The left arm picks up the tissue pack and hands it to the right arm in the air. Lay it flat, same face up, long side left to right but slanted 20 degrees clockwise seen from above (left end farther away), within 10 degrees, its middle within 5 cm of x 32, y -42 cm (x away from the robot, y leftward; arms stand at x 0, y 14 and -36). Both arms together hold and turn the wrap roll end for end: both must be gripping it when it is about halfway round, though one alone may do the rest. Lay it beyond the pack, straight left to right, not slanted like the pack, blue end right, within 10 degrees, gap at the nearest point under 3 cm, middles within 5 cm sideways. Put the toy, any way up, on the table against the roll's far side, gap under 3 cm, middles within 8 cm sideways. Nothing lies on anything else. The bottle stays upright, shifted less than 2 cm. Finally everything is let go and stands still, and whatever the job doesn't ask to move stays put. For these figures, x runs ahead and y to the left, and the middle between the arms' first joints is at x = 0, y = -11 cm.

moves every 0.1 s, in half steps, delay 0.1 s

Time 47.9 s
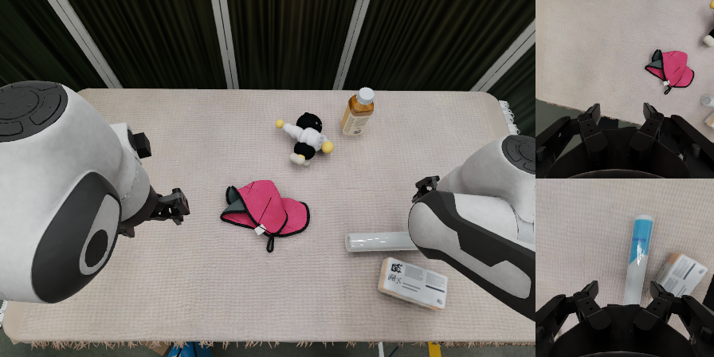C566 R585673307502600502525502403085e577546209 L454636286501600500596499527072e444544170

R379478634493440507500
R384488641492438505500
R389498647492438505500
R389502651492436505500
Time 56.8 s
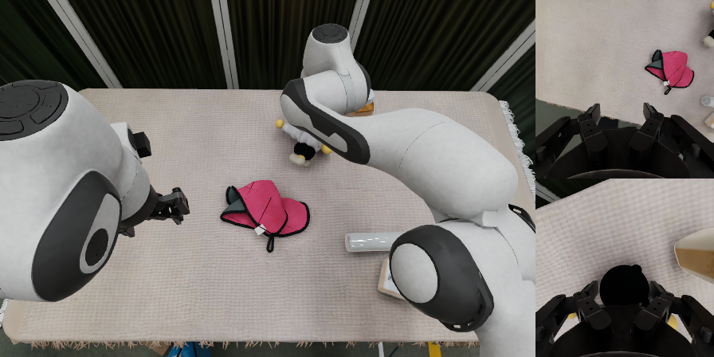C566 R533697377500600499595499469085e567604266 L454636286501600500596499527072e444544170

hold
hold
R498500500500500500460
R498500500500500500460
R498500500500500500460
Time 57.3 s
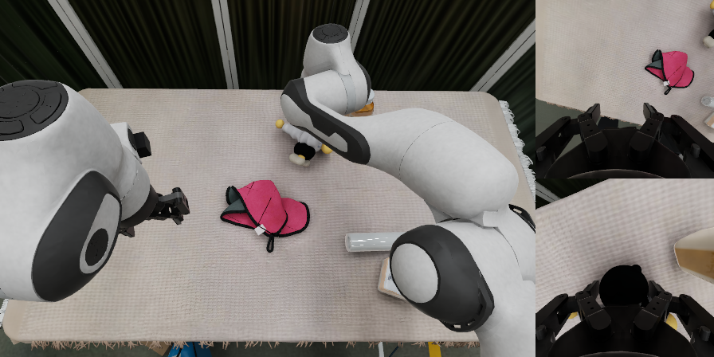C566 R533697377500600499595499468068e567604266 L454636286501600500596499527072e444544170

R498502500500500500460
R498504500500500500460
R498506500500500500460
R500504500500500500460
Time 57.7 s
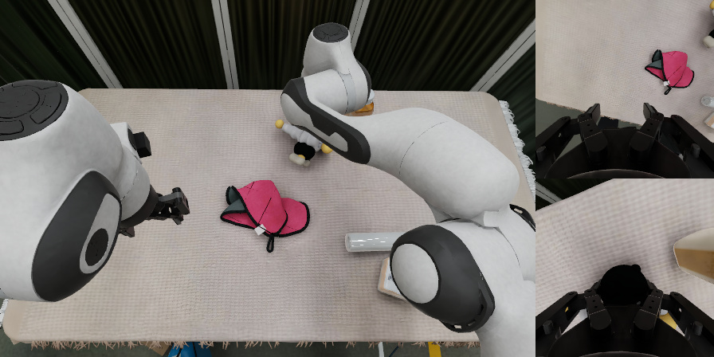C566 R532697377500600499595499468064e567602266 L454636286501600500596499527072e444544170

R500504500
R500504502
R500504502
R500504502
R492486501
R486468499
R476430478
R469394457
R511390430
R557400407
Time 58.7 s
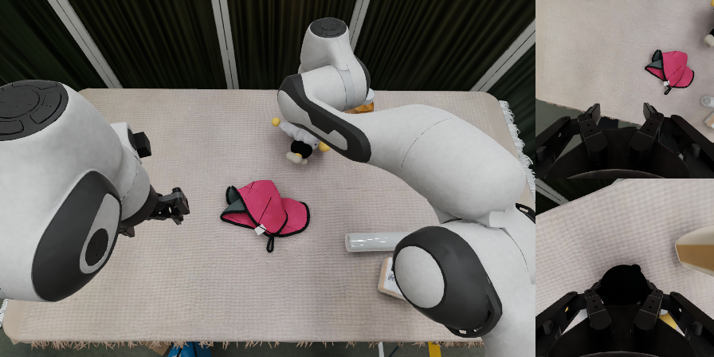C566 R529689374499600500595501470064e569596263 L454636286501600500596499527072e444544170

R610434398
R644464398
R656486401
R655496403
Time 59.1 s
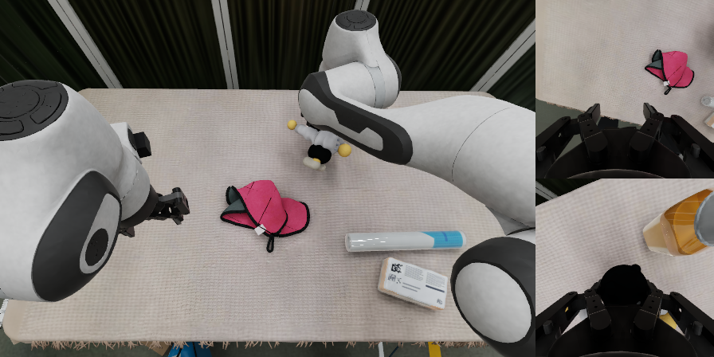C566 R547682363501600497595498468064e577580255 L454636286501600500596499527072e444544170

R645496406
R637490409
R631486412504496502490
R632484414506496501490
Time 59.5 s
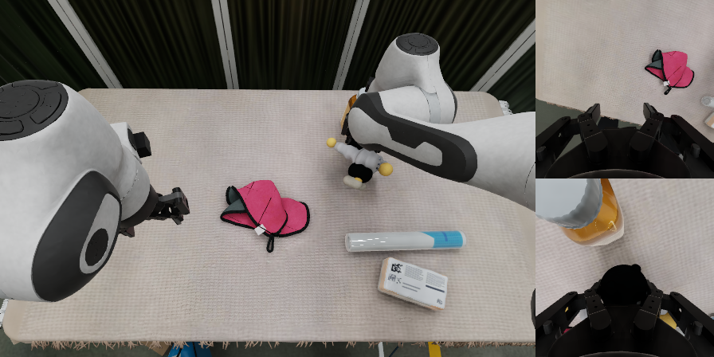C566 R571684351500600496594498467064e587569246 L454636286501600500596499527072e444544170

R620492419506496499490
R611504424506496499490
R576524436506496499490
R545540449506496501490
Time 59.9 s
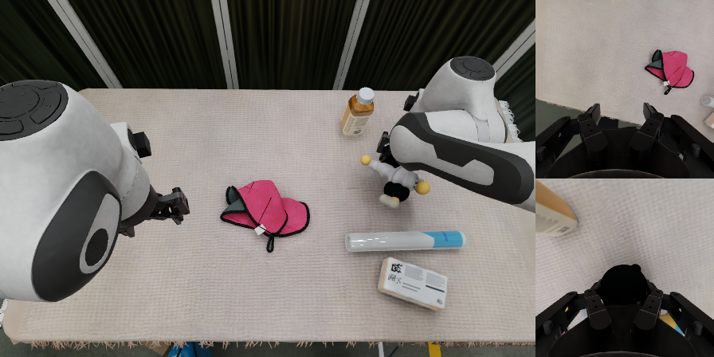C566 R590686339501600496594498467064e592564239 L454636286501600500596499527072e444544170

R518548464506498501490
R503550475506496499490
R499540488506496499490
R498534498506496497490
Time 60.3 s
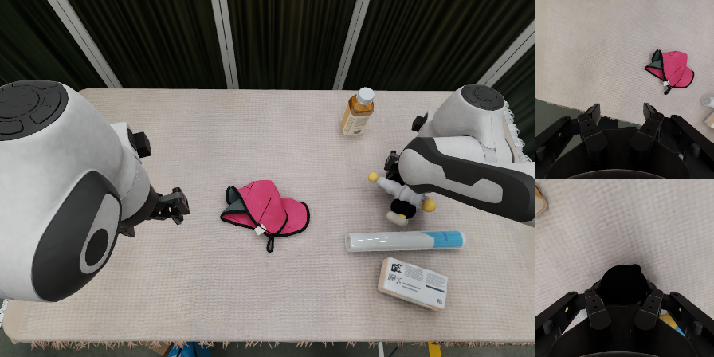C566 R592694332499600496594500467064e594563238 L454636286501600500596499527072e444544170

R501520508506496497490e493506509
R503510514508496495490
R504502516506496495490
R502498516506496497490
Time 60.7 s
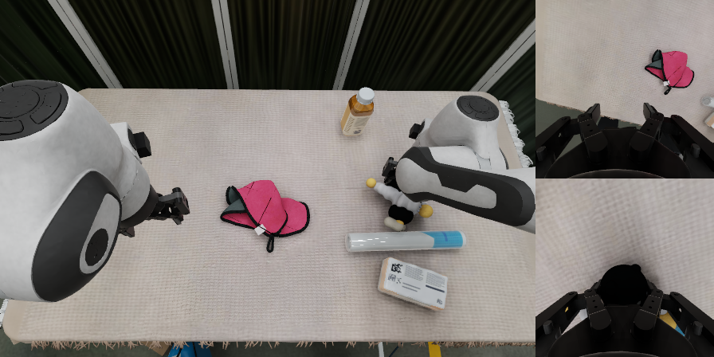C566 R592697331499600496594499467064e594564239 L454636286501600500596499527072e444544170

R502498516506496497490
R502498516506496497490
R501498514506496497490
R501498510
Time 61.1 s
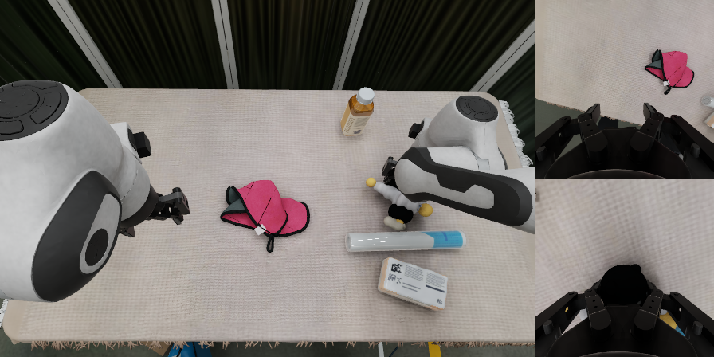C566 R592697332500600498595500468064e593564239 L454636286501600500596499527072e444544170

R501498506
hold
hold
hold
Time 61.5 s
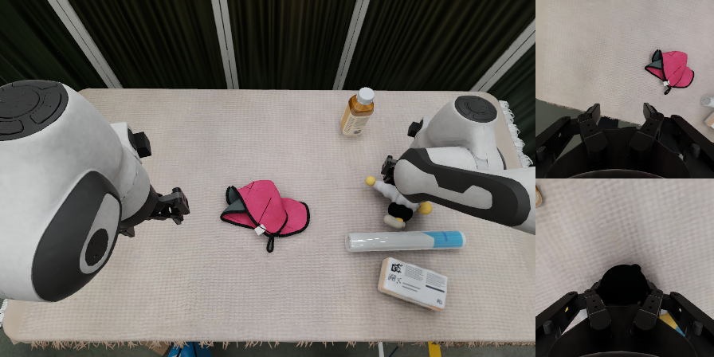C566 R592697333500600499595499469064e593564239 L454636286501600500596499527072e444544170

hold
hold
R502500500498502500521
R502500500498502500521
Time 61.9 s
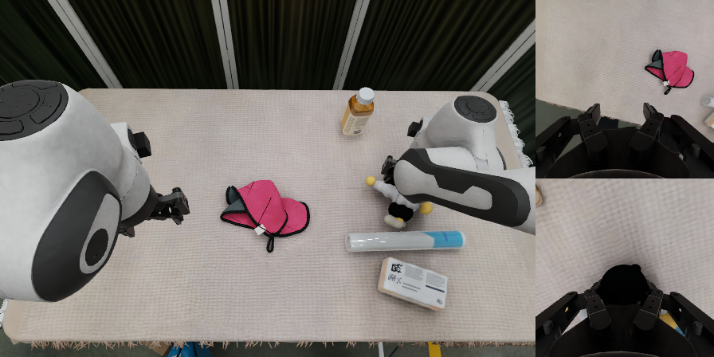C566 R592697333501600499595499469064e593564239 L454636286501600500596499527072e444544170

R502500500498502500521
R500500500498502500514
R500500500498502500505
hold
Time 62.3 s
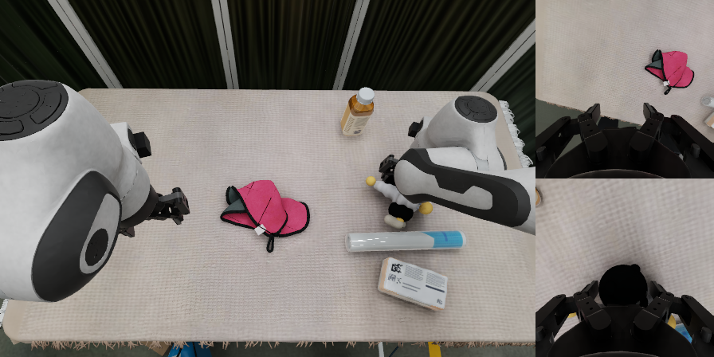C566 R592697333501600499595499469085e593564239 L454636286501600500596499527072e444544170

hold
hold
hold
hold
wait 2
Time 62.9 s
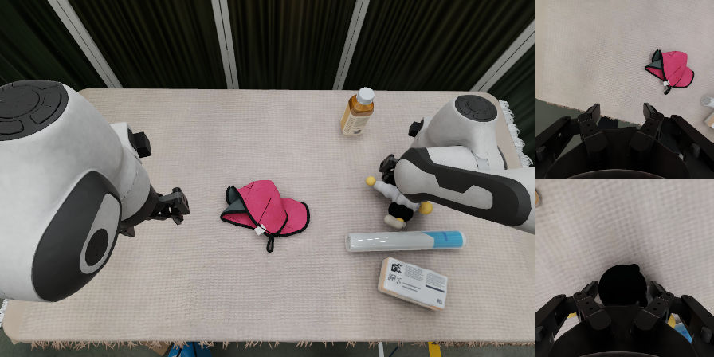C566 R593696333501600499595499468085e593564239 L454636286501600500596499527072e444544170

hold
R496502500
R496482500
R496462500
R496424500
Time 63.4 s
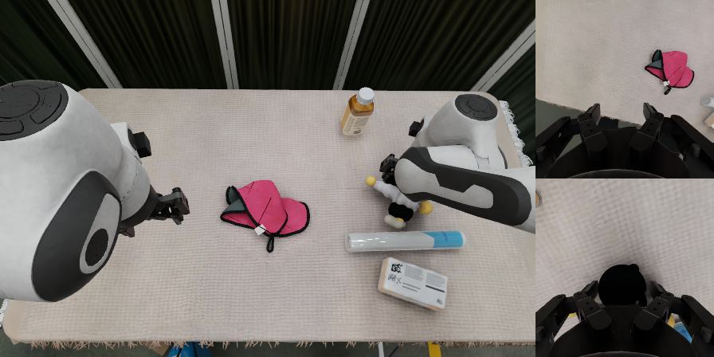C566 R593696333501600498595498468085e593563238 L454636286501600500596499527072e444544170

R496392498
R497362492
R499344488
R498336484
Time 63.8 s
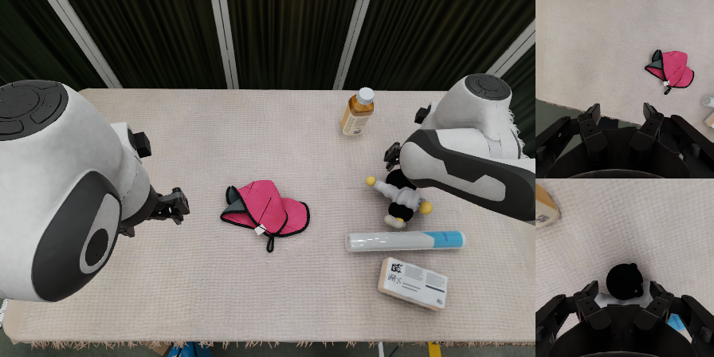C566 R592680335502600498594498467085e590559233 L454636286501600500596499527072e444544170

R498336482
R498362482502496504500
R496388482502494504500
R496434482501494506500
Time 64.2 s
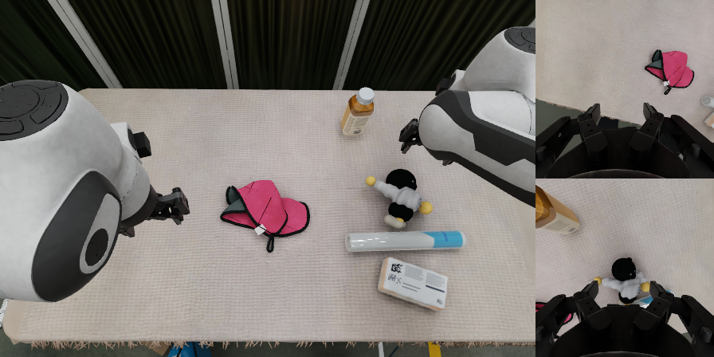C566 R593658335503600499594497466085e586553224 L454636286501600500596499527072e444544170

R496468484501494506500
R497492486499496506500
R497500488499496506500
R495500490501496506500
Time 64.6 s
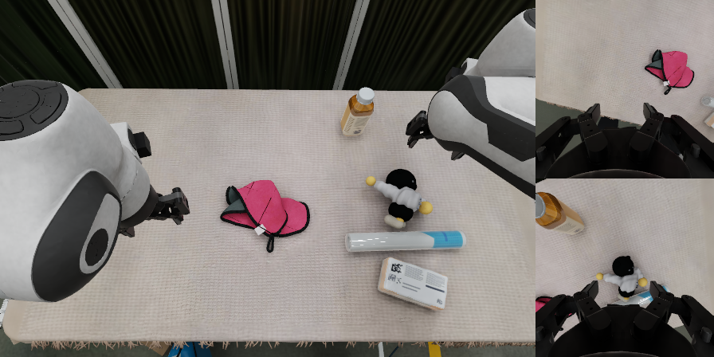C566 R593654334503600499594497467085e585551221 L454636286501600500596499527072e444544170

R495500492501496506500
R495500492
R497500492
R497500492
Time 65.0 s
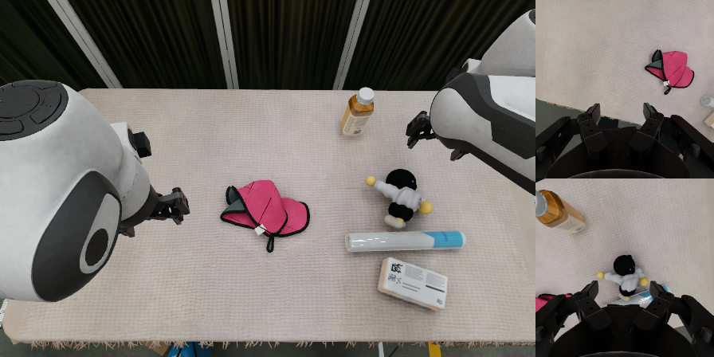C566 R592654334500600499595500468085e585551221 L454636286501600500596499527072e444544170

R499500494
R500498496
R500496498
R502496500
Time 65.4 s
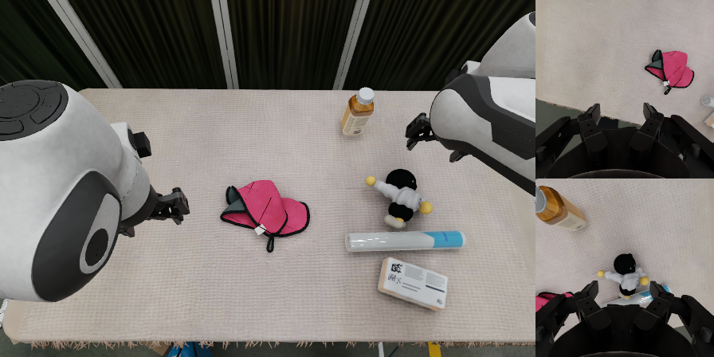C566 R592654333500600498595500469085e585551221 L454636286501600500596499527072e444544170

hold
hold
hold
hold
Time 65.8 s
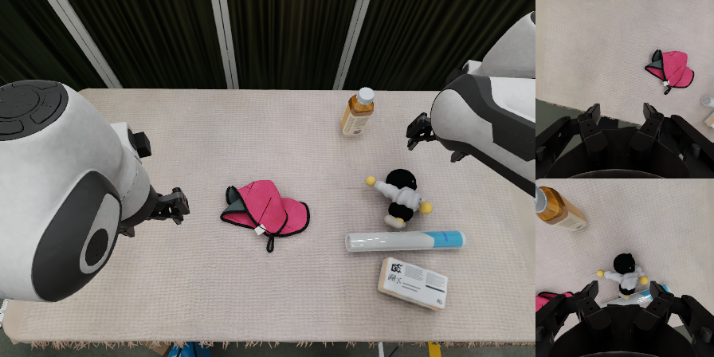C566 R592654333500600499595499468085e584550220 L454636286501600500596499527072e444544170

hold
hold
hold
hold
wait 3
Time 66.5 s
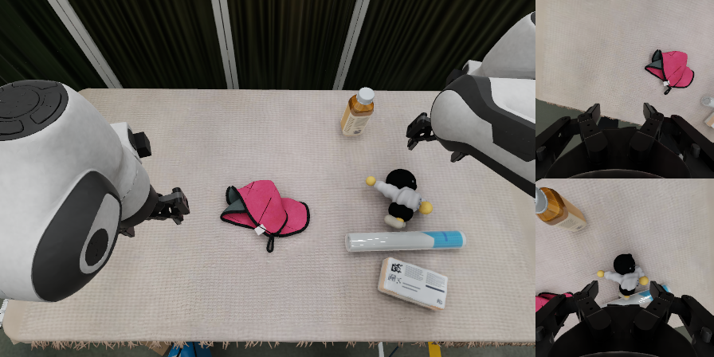C566 R592654333500600499595499468085e584550220 L454636286501600500596499527072e444544170

hold
hold
hold
hold
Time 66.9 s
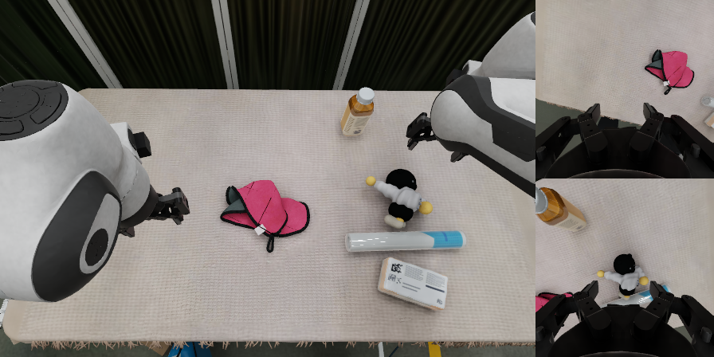C566 R592654333500600499595499468085e584550220 L454636286501600500596499527072e444544170

done
